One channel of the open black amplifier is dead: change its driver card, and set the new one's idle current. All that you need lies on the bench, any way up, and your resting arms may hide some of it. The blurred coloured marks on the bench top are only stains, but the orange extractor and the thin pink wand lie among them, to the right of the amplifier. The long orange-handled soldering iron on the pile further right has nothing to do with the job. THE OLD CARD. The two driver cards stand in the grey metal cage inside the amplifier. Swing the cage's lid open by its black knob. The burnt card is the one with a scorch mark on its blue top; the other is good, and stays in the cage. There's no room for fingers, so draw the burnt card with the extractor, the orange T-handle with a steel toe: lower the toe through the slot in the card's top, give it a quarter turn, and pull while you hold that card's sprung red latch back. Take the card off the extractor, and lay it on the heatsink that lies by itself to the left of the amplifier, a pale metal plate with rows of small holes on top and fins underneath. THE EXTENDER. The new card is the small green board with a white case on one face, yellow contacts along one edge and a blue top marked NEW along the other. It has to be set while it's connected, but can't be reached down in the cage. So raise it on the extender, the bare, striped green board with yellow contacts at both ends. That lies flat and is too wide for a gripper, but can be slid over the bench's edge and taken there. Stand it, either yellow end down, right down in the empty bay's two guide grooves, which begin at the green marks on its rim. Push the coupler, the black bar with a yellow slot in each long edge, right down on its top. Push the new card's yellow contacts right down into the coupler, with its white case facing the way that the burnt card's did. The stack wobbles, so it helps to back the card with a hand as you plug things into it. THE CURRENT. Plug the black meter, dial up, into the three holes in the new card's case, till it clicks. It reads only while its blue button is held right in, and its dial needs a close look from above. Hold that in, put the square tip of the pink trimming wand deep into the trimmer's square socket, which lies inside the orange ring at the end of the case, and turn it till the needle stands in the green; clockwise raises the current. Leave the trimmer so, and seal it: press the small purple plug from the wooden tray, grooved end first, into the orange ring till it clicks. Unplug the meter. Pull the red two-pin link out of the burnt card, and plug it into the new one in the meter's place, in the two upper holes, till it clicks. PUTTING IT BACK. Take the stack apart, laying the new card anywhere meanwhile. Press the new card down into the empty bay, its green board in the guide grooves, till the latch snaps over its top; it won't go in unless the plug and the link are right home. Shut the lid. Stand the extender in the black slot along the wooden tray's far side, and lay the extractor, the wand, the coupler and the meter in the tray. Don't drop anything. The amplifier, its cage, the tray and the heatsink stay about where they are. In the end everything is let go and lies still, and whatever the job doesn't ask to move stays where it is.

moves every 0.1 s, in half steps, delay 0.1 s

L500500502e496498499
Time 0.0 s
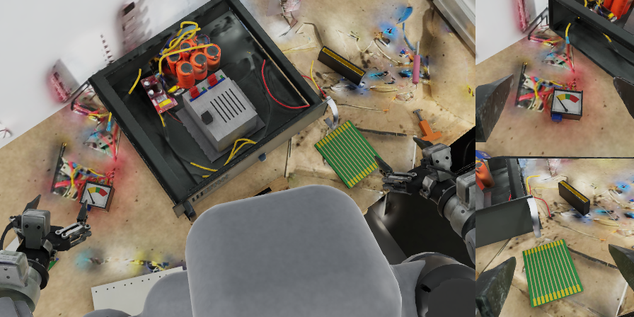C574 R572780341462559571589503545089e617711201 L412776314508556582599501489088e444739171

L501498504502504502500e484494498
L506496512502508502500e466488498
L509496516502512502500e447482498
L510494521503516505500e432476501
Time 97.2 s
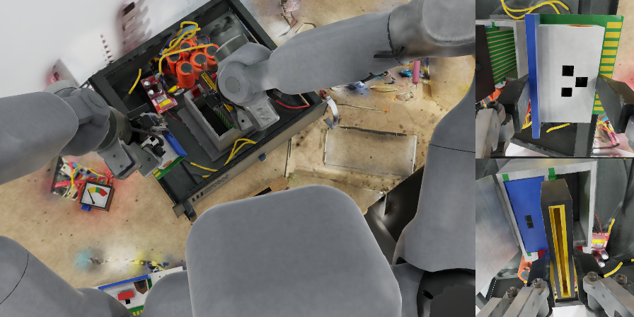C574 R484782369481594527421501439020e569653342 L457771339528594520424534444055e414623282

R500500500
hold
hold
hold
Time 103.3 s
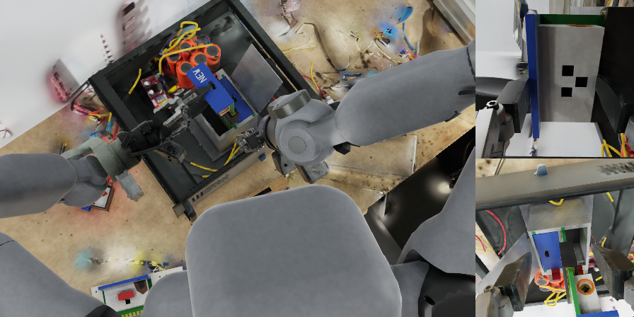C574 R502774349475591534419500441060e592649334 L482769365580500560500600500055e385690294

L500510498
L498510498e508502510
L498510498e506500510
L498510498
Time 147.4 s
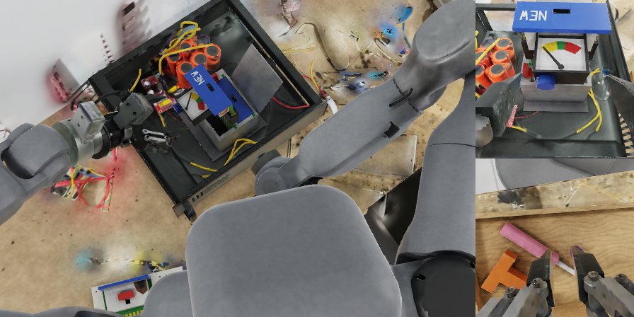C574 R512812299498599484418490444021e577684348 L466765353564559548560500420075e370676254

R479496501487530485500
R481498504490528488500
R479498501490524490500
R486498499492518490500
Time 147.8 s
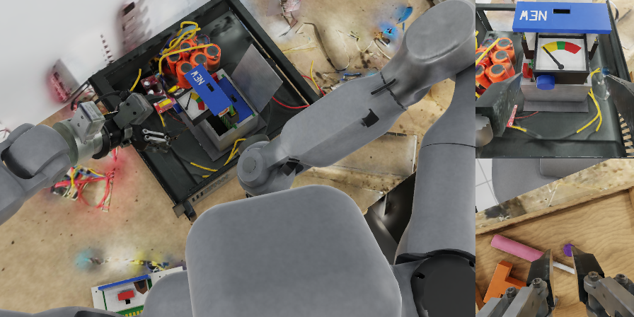C574 R509812298504597475407494463021e574686349 L466765353564559548560500420075e370676254

R485498503492518490500
R486496499490522490500
R487498501492520492500
R492498500497510495500
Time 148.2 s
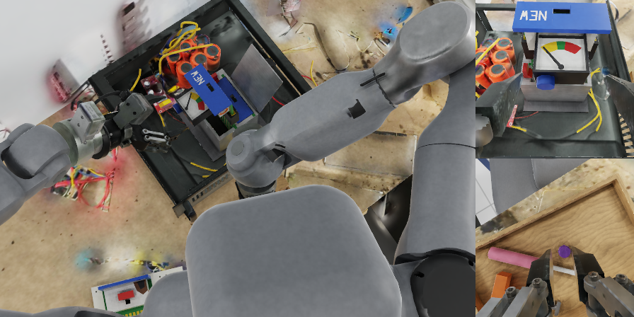C574 R507811298507594468402499478021e572688349 L466765353564559548560500420075e370676254

hold
hold
hold
hold
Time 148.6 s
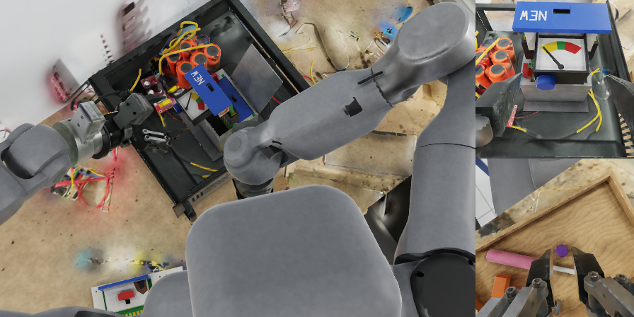C574 R506811298507594467402501481021e572689349 L466765353564559548560500420075e370675255

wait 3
R500512500486500499510 L515510514
R502522498474500496510 L528518523498500502500
R503522507484502497507 L523514515
R501526506 L517514516
R500528498e477506503 L517518516
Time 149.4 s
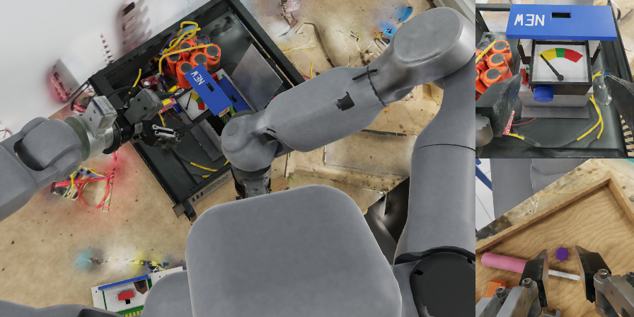C574 R506814298508590457402500481029e571692349 L470768356564560548560500420075e371675262

R503530497498498500500e475504503 L517516514
R506518499 L508510510
R502506502 L508508510
L510508510
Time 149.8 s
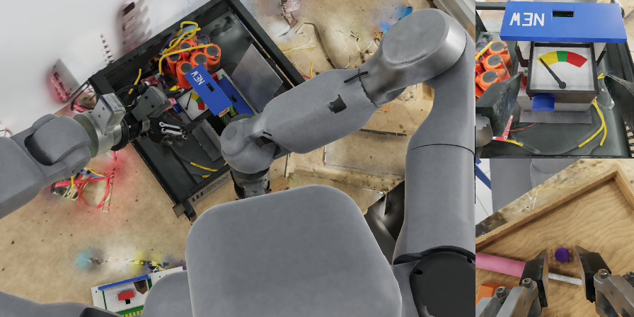C574 R506818298509589456402500480029e568693350 L472770358564561548560500420075e373675267

L510508508
L508508508
L508508508
Re489490502 L508506508
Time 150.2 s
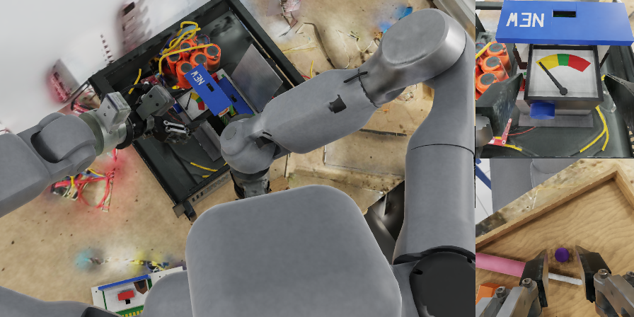C574 R506818298509589456402500480029e568693350 L474772359564561548560500420075e373675270

Re489490502 L508506508
R503500505 L505504505
L503502503
L501500504
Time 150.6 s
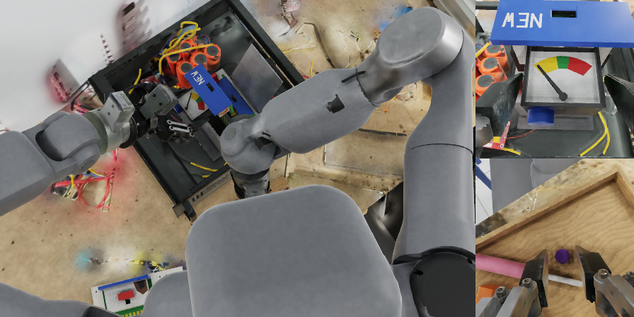C574 R507819297509589456402500479029e567692350 L475773360564561548560500420075e374676272

hold
hold
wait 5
R500500500500502500471 L500500500500500500460
R500500500500502500471 L500500500500500500460
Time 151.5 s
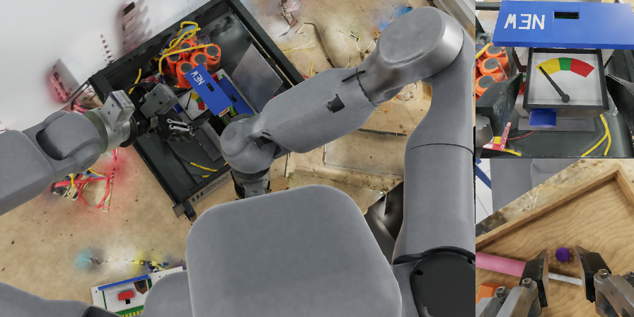C574 R507818298509589456402500480025e567692350 L475773360564560548560500420070e374676272

R500500500500500498480 L500500500500500500460
R500500498500500498489 L500500500500500500460
R500500500500500500489 L500498500500500500460
R500500500500500500489 L500498500500500500460
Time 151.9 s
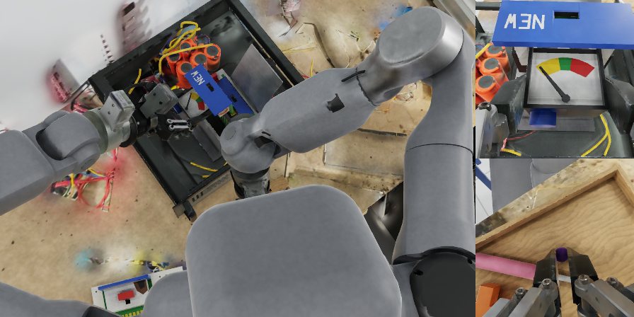C574 R506818298509589456402500480013e567691350 L475773360564560548560500420060e374676272

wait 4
R499470504501502504490
R498438508505504507490
R493438523510510519490
R489454530514514530490
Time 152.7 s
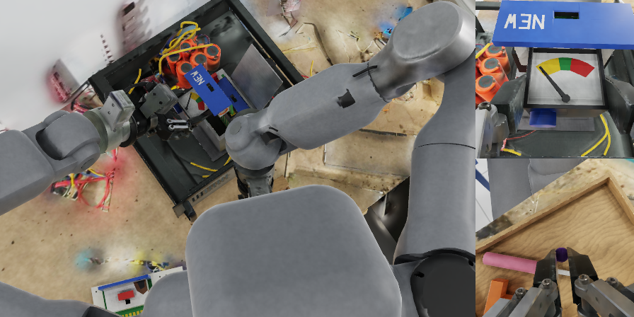C574 R506812299504591458402496483013e573687349 L475773360564560548560500420060e374676272

R495464532513518532490
R498466528511518531490
R497468530511518531490
R497470530513518532490
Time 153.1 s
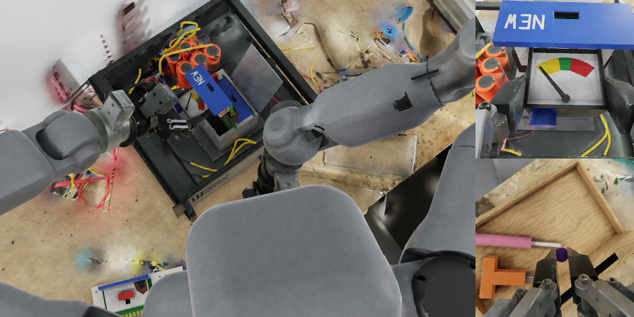C574 R504805307479592468403475493013e593682343 L475773360564560548560500420060e374676272

R495470530513518532490
R496470526511518531490
R496470528511518531490
R497470530511518531490
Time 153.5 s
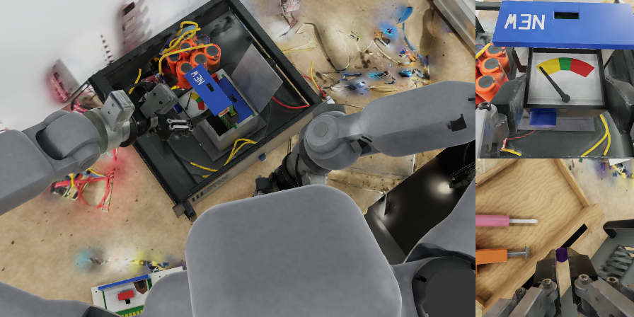C574 R502799314454587482411454500013e612682332 L475773360564560548560500420060e374676272

R498470528511520531490
R498472528511520531490
R496474526511518531490
R498476528511518531490
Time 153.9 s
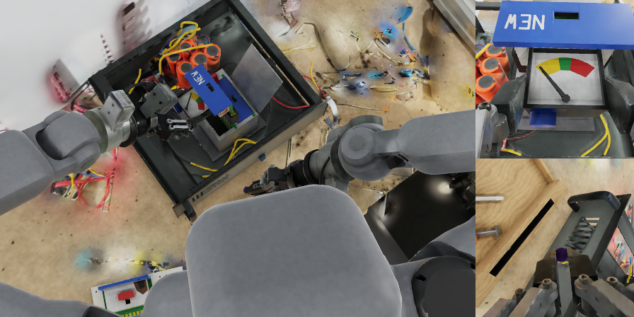C574 R500792321434575497425434505013e626685319 L475773360564560548560500420060e374676272

R498476526510518531490
R498476526510518531490
R500478529511518531490
R502480529512518529490
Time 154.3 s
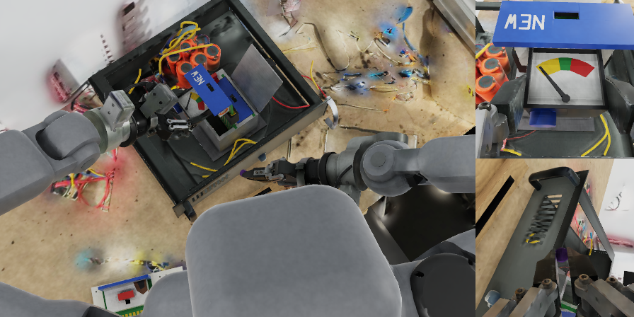C574 R498785328418556513444417505013e633688310 L475773360564560548560500420060e374676272

R502482529510518529490
R498480528511518531490e485512523
R498482528512518529490e475514539
R497486522510516527490
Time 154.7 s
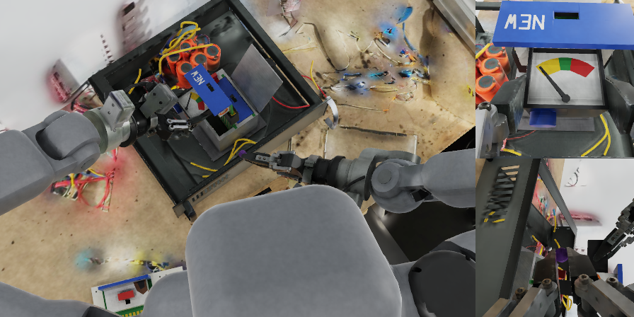C574 R497778336411534529466406503013e633692310 L475773360564560548560500420060e374676272

R496482526512516529490
R494484525512516529490e459540546
R488490528509512523490e453530553
R481498520505504513490
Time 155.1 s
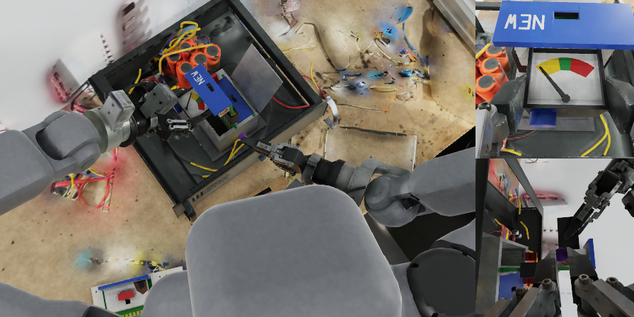C574 R497773343410511543486401497013e626698318 L475773360564560548560500420060e374676272

R483498521504504509490
R488496518503504507490e468506532
R487498511e463494537
R486500507
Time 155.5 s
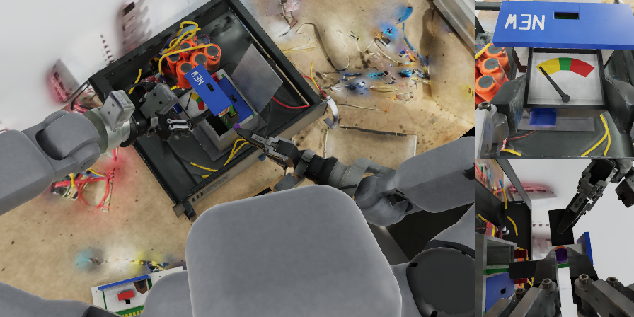C574 R494772347411504546493400495013e620701324 L475773360564560548560500420060e374676272

R488500510
R490500510
R490498510e472488526
R490498510e467486529
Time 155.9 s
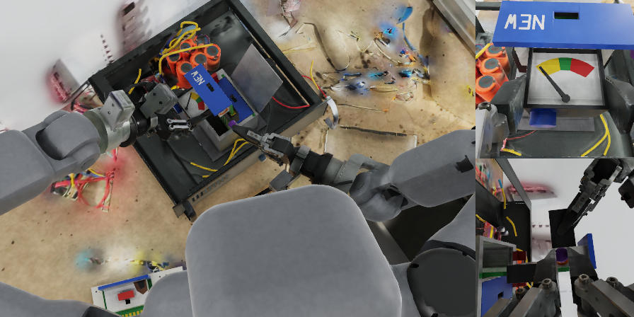C574 R492772349411504546493400495013e616700328 L475773360564560548560500420060e374676272

R488498506
R495500505
hold
hold
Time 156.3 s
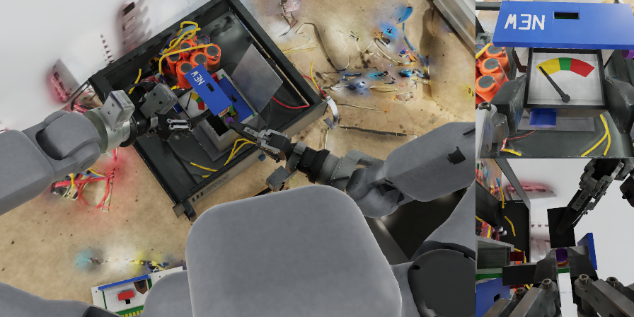C574 R491772350411504545492400495013e613698331 L475773360564560548560500420060e374676272

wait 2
R524502483503498497490
R550506468504498493490
R544508479501500494490
R536514484505498485490
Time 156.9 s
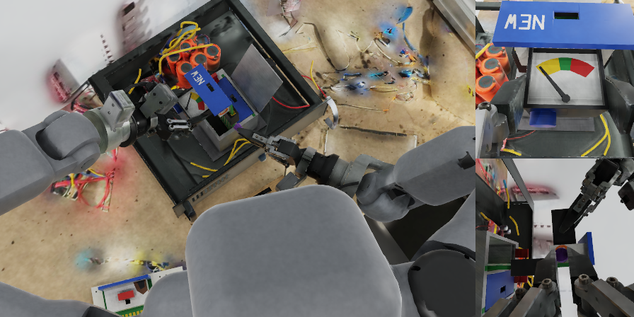C574 R496773347411506544490401493013e616696329 L475773360564560548560500420060e374676272

R539518480514494472490
R548524480516496467490e517446487
R545522481515496469490
R544522479513494468490
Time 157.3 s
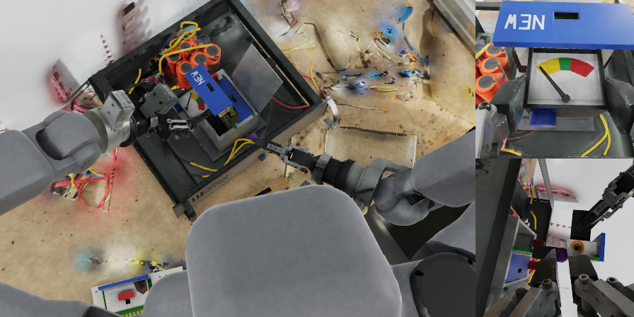C574 R504778343411519542472406483013e619688326 L475773360564560548560500420060e374676272

R546524479514494466490
R544522479516494467490e527464469
R542524477515494469490e533470464
R545522483515498471490
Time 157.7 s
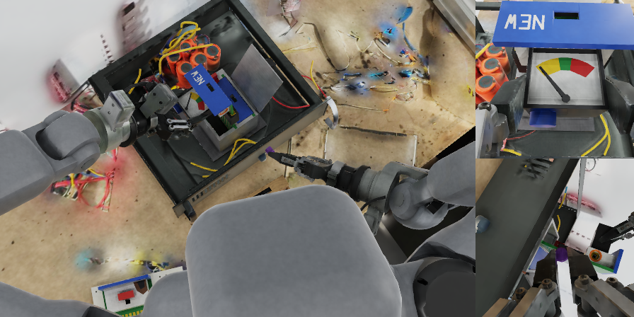C574 R512783338416536541451418471013e621679324 L475773360564560548560500420060e374676272

R541524481513494468490
R542524479513494468490
R540524478515494469490e531490462
R540528478515496471490e528500465
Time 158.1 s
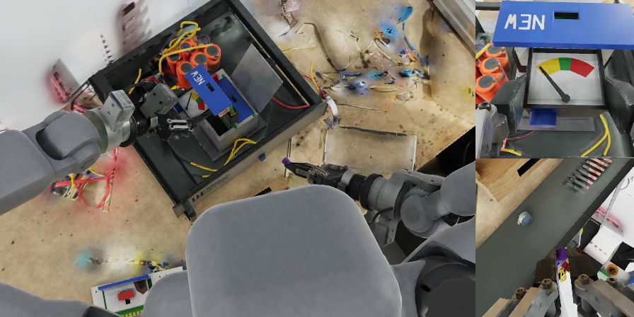C574 R521789334424550541435435460013e624675319 L475773360564560548560500420060e374676272

R538530478513498470490
R537534473513496468490
R533536464513492468490e504518501
R533542462511494470490e510532494
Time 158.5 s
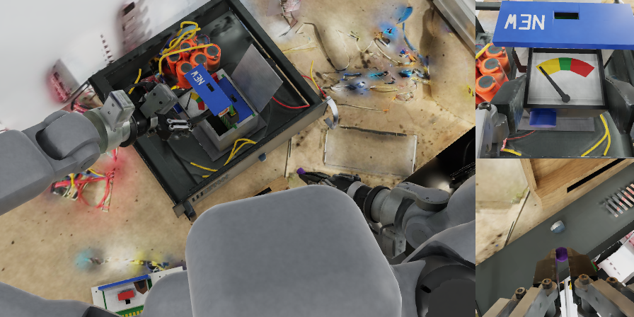C574 R529796330436562545424457451013e626676318 L475773360564560548560500420060e374676272

R532542466511496470490
R529544463513494470490
R526546459513492470490e510564492
R526548459508494471490e519570478
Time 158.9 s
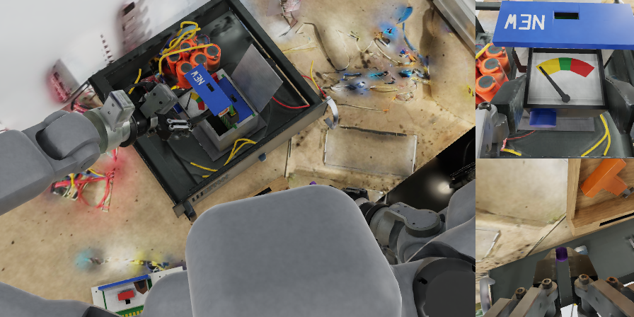C574 R536805325449570550419482443013e625683320 L475773360564560548560500420060e374676272

R527542469507500477490
R516532475506498483490
R507532479502496490490
R501528488501498496490e490534506
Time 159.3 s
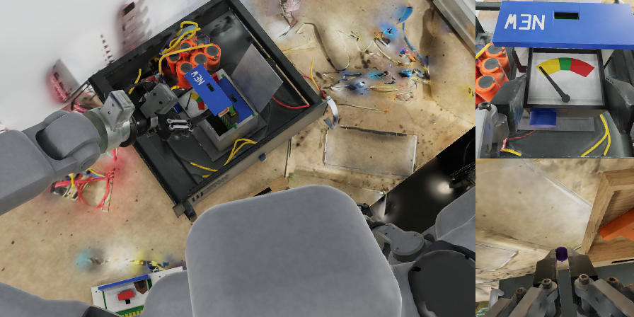C574 R541812320459574554419498441013e625694319 L475773360564560548560500420060e374676272

R503524495e493528503
R501518494500500498490
R501514496
R498512498
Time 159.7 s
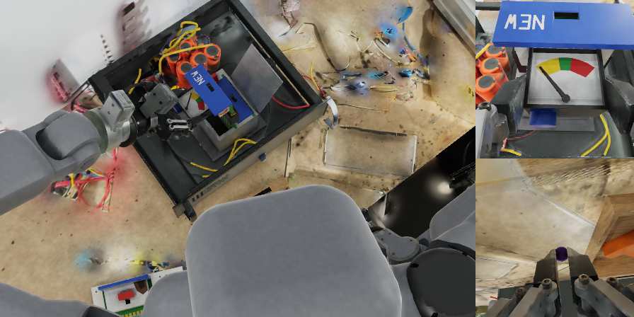C574 R541816319461575554419500441013e624699321 L475773360564560548560500420060e374676272

R498514500
R498514500
R500514498
R500508498
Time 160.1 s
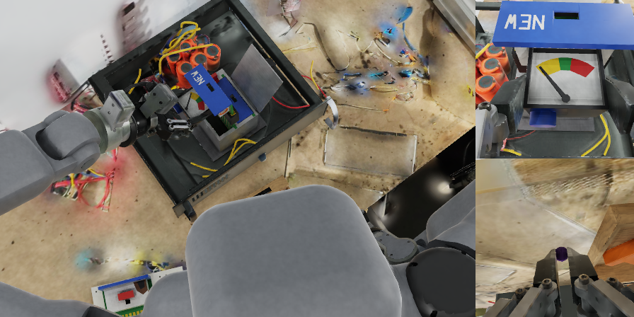C574 R541819319460574554420500441013e622701322 L475773360564560548560500420060e374676272

hold
hold
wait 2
R500500500500500500517
R500500502500500500517
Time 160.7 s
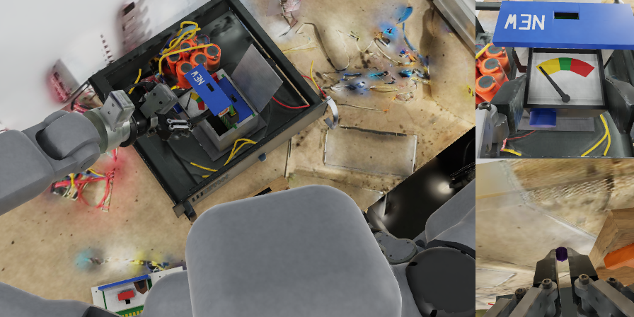C574 R541820319460574554419500441013e622701322 L475773360564560548560500420060e374676272

R500480502495500497514
R498460502491498494505
R495464505482500488500
R497484505474500480500
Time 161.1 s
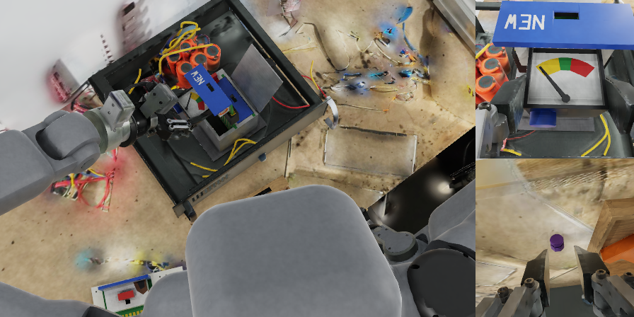C574 R542817318464580549419500441027e623696322 L475773360564560548560500420060e374676272

R485486513473498482500
R482486516475498482500
R484486517475498482500
R482488516475496482500
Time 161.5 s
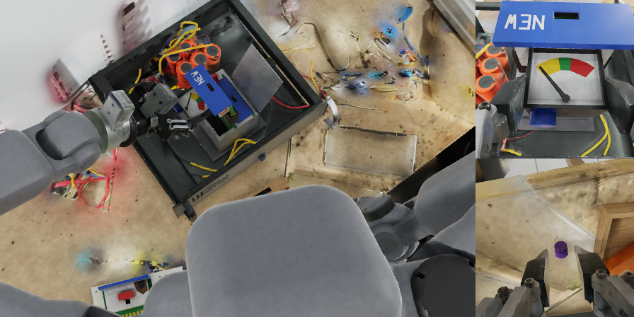C574 R543817317479593529419500442027e619686326 L475773360564560548560500420060e374676272

R483490521476498480500
R485492521476498480500
R485492521475496482500
R489494520474498480500
